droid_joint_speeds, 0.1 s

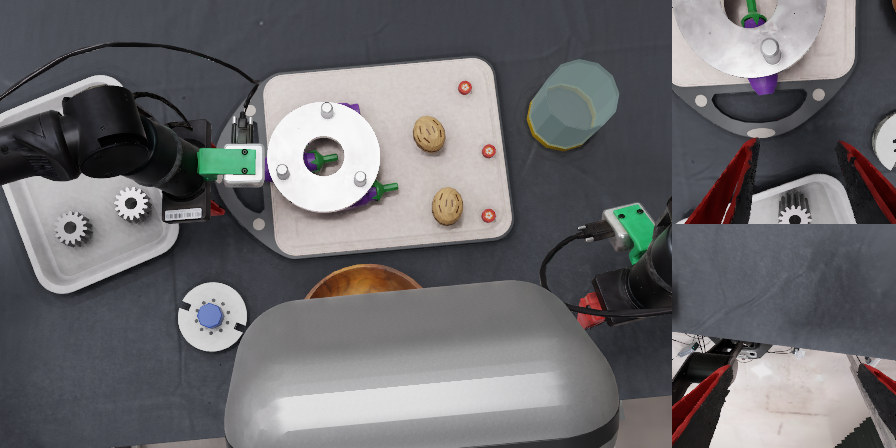R joints 26 116 -25 -5 -90 84, 173 -276 155, -21 1 -98, 13 -99 -3, 91. L joints -25 139 -62 12 69 19, 376 152 98, -4 -29 -96, -99 10 1, 53. Camera 154 39 1038, 17 -2 -99, -12 -99 0

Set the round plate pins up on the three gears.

[0.00, 0.00, 0.00, 0.00, 0.00, 0.00, 0.00, -0.05, 0.74, -0.19, 0.06, 0.25, -0.33, 0.35]
